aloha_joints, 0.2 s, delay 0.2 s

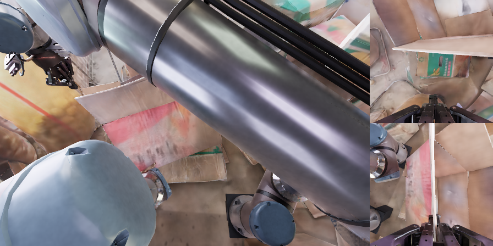R joints -35 -95 -73 -107 94 124, 377 89 597, -11 -4 -99, 93 36 -11, 5. L joints -54 -84 -97 -89 95 -55, 424 425 509, -6 8 -100, -100 -3 6, 0. Camera 75 0 941, 43 2 -90, 2 -100 -2
[-0.945, -1.466, -1.696, -1.561, 1.663, -0.962, 0.00, -0.608, -1.652, -1.272, -1.870, 1.639, 2.173, 0.06]

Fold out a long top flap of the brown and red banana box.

[-0.884, -1.515, -1.691, -1.513, 1.600, -0.901, 0.00, -0.568, -1.742, -1.160, -1.921, 1.647, 2.411, 0.00]
